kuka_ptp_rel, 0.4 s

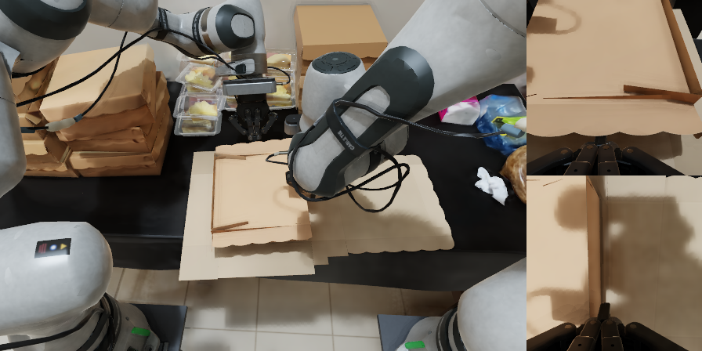R joints 17 1 19 -158 0 159 30, 314 -77 85, 0 1 -100, 10 -99 -1, 0. L joints 15 55 -44 -90 16 98 142, 475 65 69, -62 -7 -78, -8 100 -2, 0. Camera -101 -5 724, 59 5 -81, 5 -100 -3

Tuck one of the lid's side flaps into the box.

R: GRIP(0.0)
L: PTP_REL {A1 0.38, A2 -0.30, A3 -0.24, A4 -0.74, A5 0.24, A6 0.67, A7 -0.18}
